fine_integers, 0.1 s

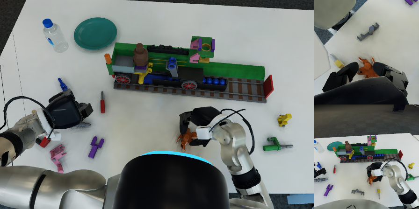R 218 -52 56, -35 38 -86, 74 67 -1, 31, tips -16 60 133, -16 98 130, -51 38 63. L 257 298 84, 66 21 -72, 27 -96 -4, 25, tips 4 63 126, 5 95 132, 43 37 57. Camera -4 10 699, 44 6 -90, 14 -99 0
21833,-5225,5632,-10680,-24004,-2906,3052,-1566,5975,13270,-1603,9784,12995,-5071,3829,6287,25722,29815,8396,-27672,-3569,-11113,2534,437,6267,12613,522,9526,13213,4273,3703,5724

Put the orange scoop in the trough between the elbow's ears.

21637,-4911,5116,-10619,-24106,-2897,0,-1500,6465,13165,-1523,9514,12924,-5071,3829,6286,25719,29820,8402,-27655,-3572,-11102,3153,453,6204,12626,519,9512,13208,4273,3704,5721
